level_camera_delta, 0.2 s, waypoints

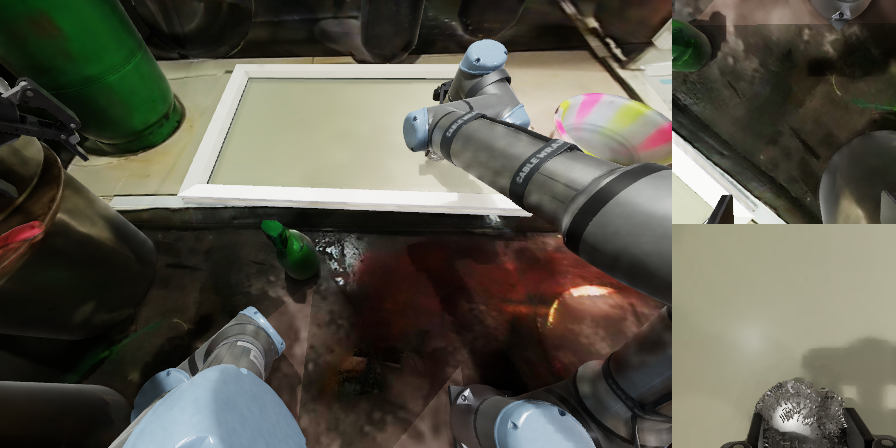R 273 603 578, 1 99 17, 100 0 -7, 51. L -403 272 239, -1 100 0, -75 -1 -67, 88. Camera 754, -4 87 49, 100 4 0

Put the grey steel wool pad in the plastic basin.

R565442503500500500459 L500500500
